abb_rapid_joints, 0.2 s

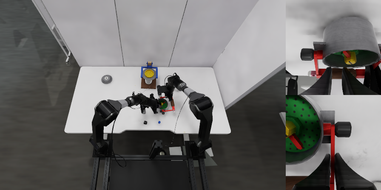R joints 25 119 -86 1 61 -73, 365 -129 69, -1 7 -100, 100 10 0, 5. L joints -45 110 -63 -69 24 -84, 277 -72 93, 14 -68 -72, 98 19 2, 13. Camera -151 46 1043, 47 0 -88, 2 -100 1
T_ROB_R: MoveAbsJ [25.1,119.1,-85.6,1.4,61.0,-72.6], vmax, fine, tool0;
T_ROB_R: g_MoveTo 4.7;
T_ROB_L: MoveAbsJ [-44.6,109.5,-63.4,-69.5,24.3,-84.1], vmax, fine, tool0;
T_ROB_L: g_MoveTo 13.1;

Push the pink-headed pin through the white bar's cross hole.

T_ROB_R: g_MoveTo 0.0;
T_ROB_L: MoveAbsJ [-34.0,103.8,-55.5,-66.9,26.6,-83.7], vmax, fine, tool0;
T_ROB_L: g_MoveTo 11.7;
